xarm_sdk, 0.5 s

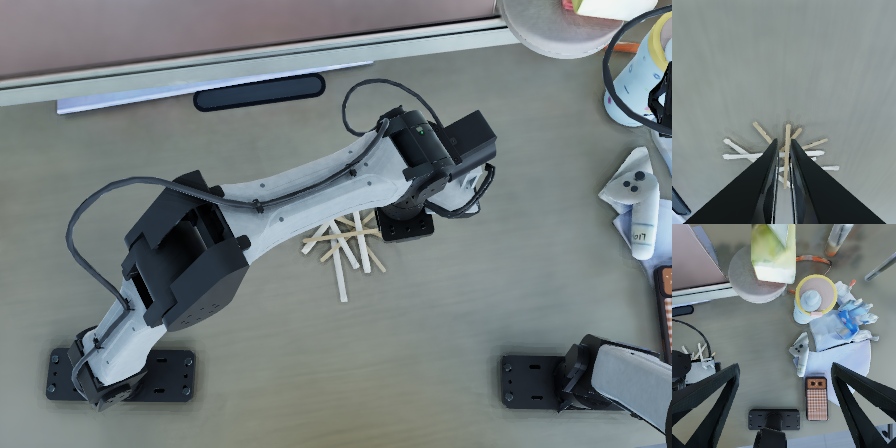R 275 -354 307, 47 1 -88, 1 -100 -1, 98. L 220 -66 52, 1 -1 -100, -98 -18 0, 14. Camera 1 -1 856, 25 2 -97, 2 -100 -2
right.set_servo_cartesian([274.5, -353.9, 307.0, -179.3, -27.9, 0.0])
right.set_gripper_position(850)
left.set_servo_cartesian([219.6, -65.7, 52.1, -179.8, -0.4, -79.4])
left.set_gripper_position(120)

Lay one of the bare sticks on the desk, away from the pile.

left.set_servo_cartesian([217.7, -64.5, 37.9, -179.7, 0.6, -80.9])
left.set_gripper_position(112)
